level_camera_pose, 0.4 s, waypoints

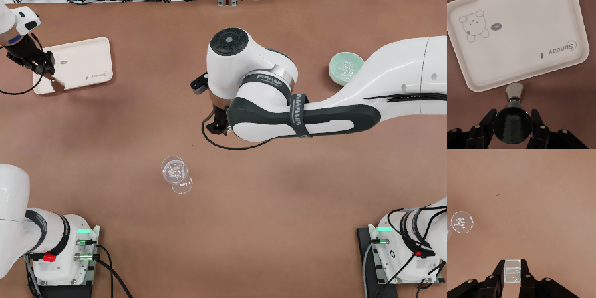R -1 801 372, -1 100 -2, 74 2 67, 22. L -614 871 624, -1 100 2, 100 1 -6, 48. Camera 1040, -1 93 36, 100 1 0
R500700343499600498574502567022 L346718406499600502600501494048

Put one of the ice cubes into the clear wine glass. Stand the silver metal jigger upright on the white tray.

R469698325500600499549501587000 L346720428500600500600500495008
